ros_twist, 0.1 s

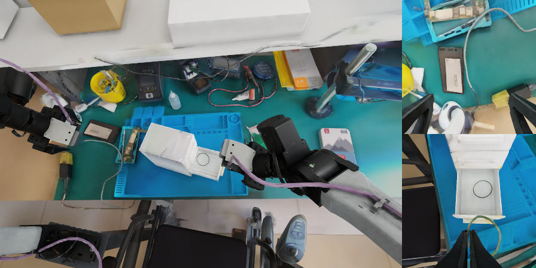R 277 -57 149, 3 67 -75, 100 -9 -4, 2. L 300 432 164, 13 -14 -98, -98 12 -15, 80. Camera 141 -45 698, 37 15 -92, 17 -98 -9

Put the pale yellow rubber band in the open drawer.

right_twist: {linear: {x: -0.007, y: 0.102, z: -0.022}, angular: {x: 0.04, y: 0.02, z: 0.04}}
right_gripper: {position: 0.000}
left_twist: {linear: {x: 0.000, y: 0.000, z: 0.000}, angular: {x: 0.00, y: 0.00, z: 0.00}}
left_gripper: {position: 0.080}
